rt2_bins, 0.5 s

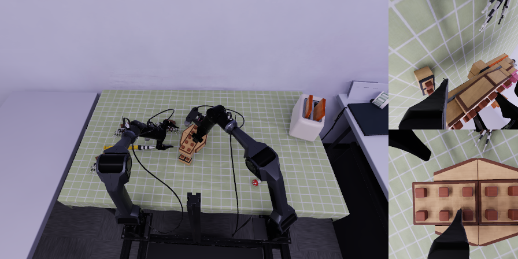R 390 34 137, 16 32 -93, 89 -45 0, 77. L 386 165 114, 30 -64 -70, 78 -27 57, 91. Camera -195 18 1016, 57 4 -82, 3 -100 -2

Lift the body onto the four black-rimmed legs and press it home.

0 126 131 119 128 129 129 164 135 145 122 128 159 145 23
